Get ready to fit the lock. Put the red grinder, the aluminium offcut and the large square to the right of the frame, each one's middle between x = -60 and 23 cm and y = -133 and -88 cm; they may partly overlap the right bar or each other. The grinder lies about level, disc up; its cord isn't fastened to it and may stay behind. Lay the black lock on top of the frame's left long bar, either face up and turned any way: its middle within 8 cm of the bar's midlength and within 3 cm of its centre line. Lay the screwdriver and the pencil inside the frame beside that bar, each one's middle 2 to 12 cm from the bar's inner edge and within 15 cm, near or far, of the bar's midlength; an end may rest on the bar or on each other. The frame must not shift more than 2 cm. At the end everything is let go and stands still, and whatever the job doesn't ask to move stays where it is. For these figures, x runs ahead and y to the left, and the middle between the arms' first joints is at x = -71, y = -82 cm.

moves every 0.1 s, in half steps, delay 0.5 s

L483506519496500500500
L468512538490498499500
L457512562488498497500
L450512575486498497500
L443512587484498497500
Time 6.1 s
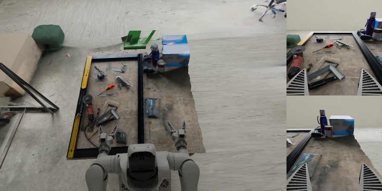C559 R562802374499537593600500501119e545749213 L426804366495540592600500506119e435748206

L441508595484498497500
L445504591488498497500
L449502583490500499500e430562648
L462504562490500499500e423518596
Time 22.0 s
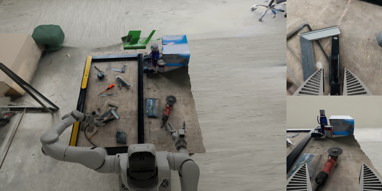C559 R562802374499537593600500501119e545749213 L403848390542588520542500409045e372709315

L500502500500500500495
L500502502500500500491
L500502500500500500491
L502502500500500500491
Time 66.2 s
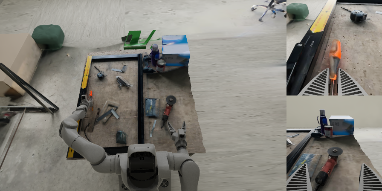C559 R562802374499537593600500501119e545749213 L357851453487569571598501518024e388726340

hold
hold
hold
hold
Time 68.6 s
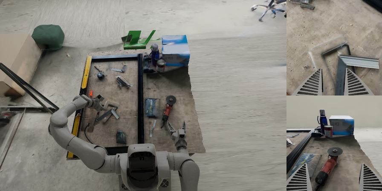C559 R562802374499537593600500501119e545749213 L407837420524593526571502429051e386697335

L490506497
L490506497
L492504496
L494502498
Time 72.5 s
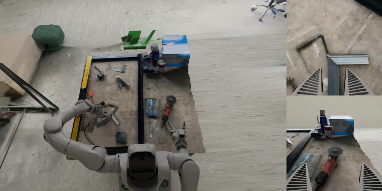C559 R562802374499537593600500501119e545749213 L413838403525595519562500422053e380696327

L506556498
L508544496
L508532496
L508520500
L508514502
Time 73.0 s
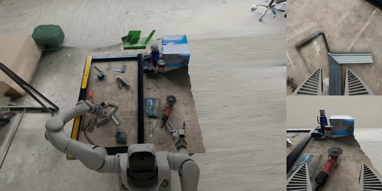C559 R562802374499537593600500501119e545749213 L412843403523595519562501422052e381698329

L506508502
L506506500
L508502502500500498460
L508500502500500498460
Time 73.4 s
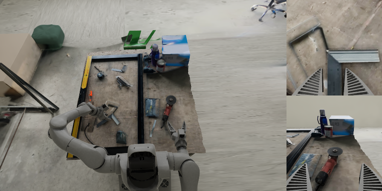C559 R562802374499537593600500501119e545749213 L412851403523596519562501422049e382702333

L506498504500500498468e496506496
L508498502500500498468e494506496
L496504494498500500468
L498476496
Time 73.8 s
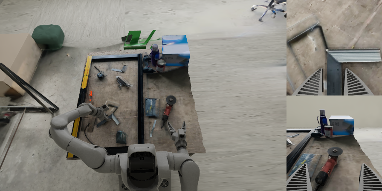C559 R562802374499537593600500501119e545749213 L412853403523596519562500422041e383703334

L500446500
L500432506
L500434508
L500458506
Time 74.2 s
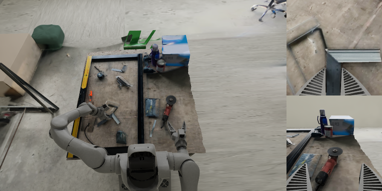C559 R562802374499537593600500501119e545749213 L413852403524595519562500422032e382703333

L500482506
L498496502
hold
hold
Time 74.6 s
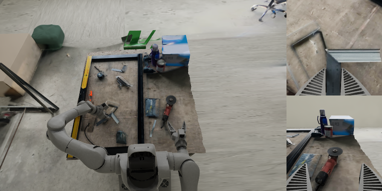C559 R562802374499537593600500501119e545749213 L413844402524595518562499422032e381699330

hold
hold
hold
hold
hold
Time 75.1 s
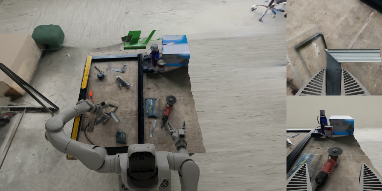C559 R562802374499537593600500501119e545749213 L413840403524595518562499422032e380697328

L525492489
L547486481502500498490
L582472471504500496490
L600466464504500494490
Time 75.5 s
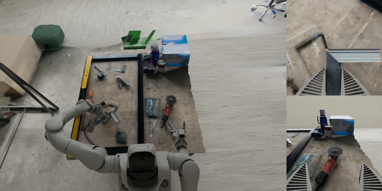C559 R562802374499537593600500501119e545749213 L413840403524595518562500422032e380697328

L617464456504500494490
L621468453504500494490
L623476449502502494490
L621482447
L623492443502502496490e514514533
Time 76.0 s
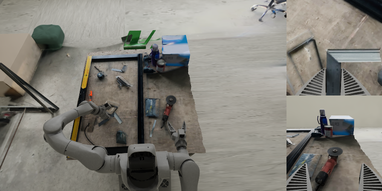C559 R562802374499537593600500501119e545749213 L424837398524595520562500421032e379696325

L623498441e520522539
L622512431498502494490
L624512433498502494490
L630506439500502494490
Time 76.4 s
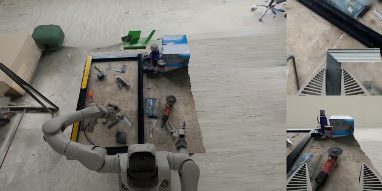C559 R562802374499537593600500501119e545749213 L447831390528593523562501422032e379695325

L630504439502504494490
L630506437502502494490e572542574
L628506437e582550573
L626512429498502496490
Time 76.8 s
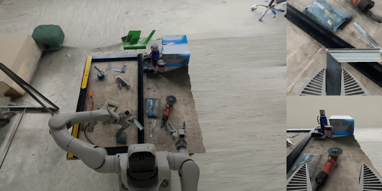C559 R562802374499537593600500501119e545749213 L471829381530592525562501422032e384698334

L628510431500504494490
L628508435500502494490
L626506437500502496490
L615512440500502496490e631526529
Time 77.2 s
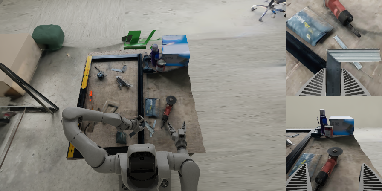C559 R562802374499537593600500501119e545749213 L496829372534590529562502421032e398703348

L605518446e635506518
L572540462500500498490
L547558479
L521572487e558530497
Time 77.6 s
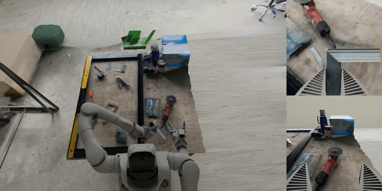C559 R562802374499537593600500501119e545749213 L521829361537588530561501421032e418712359

L510574493e550522495
L508556502
L506544500
L502532498
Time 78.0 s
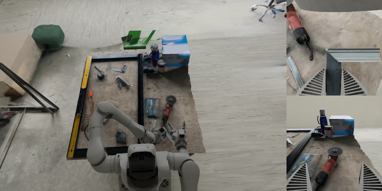C559 R562802374499537593600500501119e545749213 L538835353539587530560500420032e440716363

L500522496e530490496
L500510498e528482498
L502500504
L500500504500500500515
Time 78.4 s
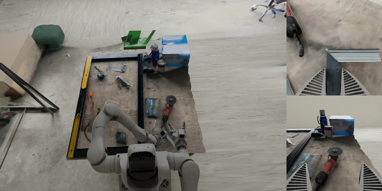C559 R562802374499537593600500501119e545749213 L540848352539587530560501420032e448722362

L498502502500498500515
L496502502500498500515
L496502502500498500504
hold
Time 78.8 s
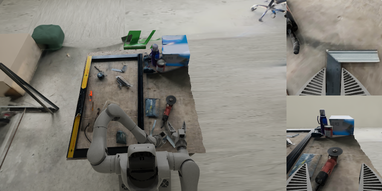C559 R562802374499537593600500501119e545749213 L541852351539587530560500420032e451723362

hold
hold
hold
hold
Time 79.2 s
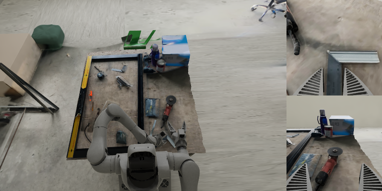C559 R562802374499537593600500501119e545749213 L541851352540587530560500420045e452722362

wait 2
L500478500
L500456500
L496426502502500500509
L486412499502502502509e494406498
L478408495500502500522e490396493
L478406499502502498518
L480428497502500498519
L482448499502500500511
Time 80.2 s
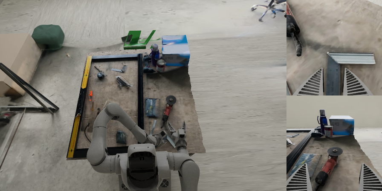C559 R562802374499537593600500501119e545749213 L541846351540587530561499421047e450717362

L490472499502500500506e507452488
L496488504e515466489
L502496502
hold
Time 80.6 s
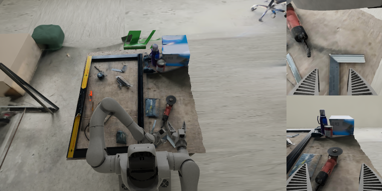C559 R562802374499537593600500501119e545749213 L536829349540587529560499420071e447701361

hold
hold
hold
hold
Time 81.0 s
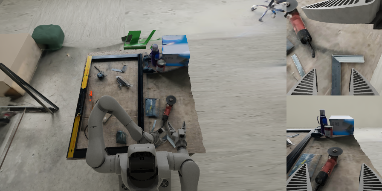C559 R562802374499537593600500501119e545749213 L534824349540587530560500420078e447695359

hold
hold
hold
hold
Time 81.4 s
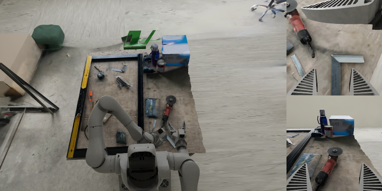C559 R562802374499537593600500501119e545749213 L534824349540587530560500420078e447694359

hold
hold
hold
hold
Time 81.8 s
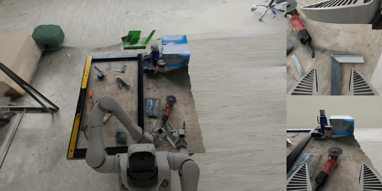C559 R562802374499537593600500501119e545749213 L534824349540587530560500420078e447694359

hold
hold
hold
hold
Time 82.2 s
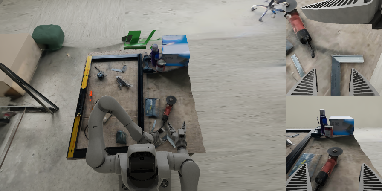C559 R562802374499537593600500501119e545749213 L534824349540587530560500420078e447694359

done
